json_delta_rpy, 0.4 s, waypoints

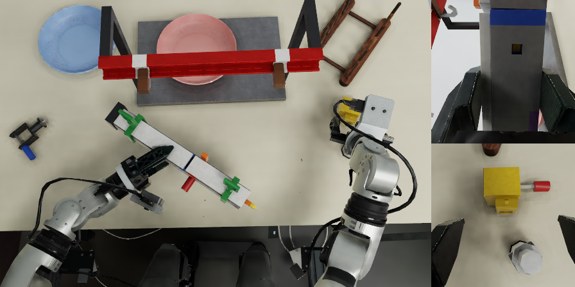R 404 -312 79, 66 -18 -73, -26 -97 0, 83. L 322 72 129, 58 -82 3, 3 -1 -100, 41. Camera 136 -21 830, 28 1 -96, 2 -100 0

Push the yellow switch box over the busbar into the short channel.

{"right": {"position": {"x": 6.2, "y": 4.5, "z": 8.7}, "rotation": {"roll": -0.7, "pitch": -1.9, "yaw": 1.2}, "grip": 0.92}, "left": {"position": {"x": 0.0, "y": -0.1, "z": 0.0}, "grip": 0.00}}
